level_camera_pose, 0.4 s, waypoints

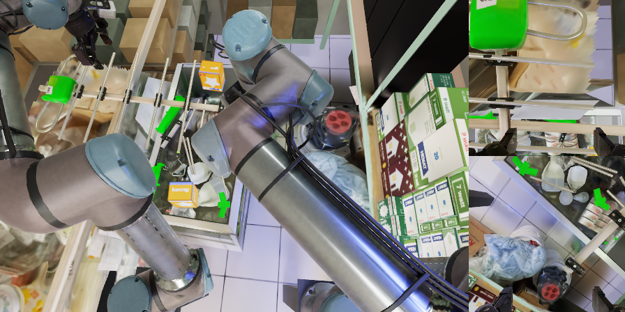R 46 620 397, 16 97 18, -54 -7 84, 88. L -424 627 603, 5 100 2, 14 -2 99, 87. Camera 984, -6 92 39, 100 6 0
R511655349516597518446493584088 L394657401505600502514498599087

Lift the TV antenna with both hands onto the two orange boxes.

R475663365510599504495496600088 L373658382523597502511495599088
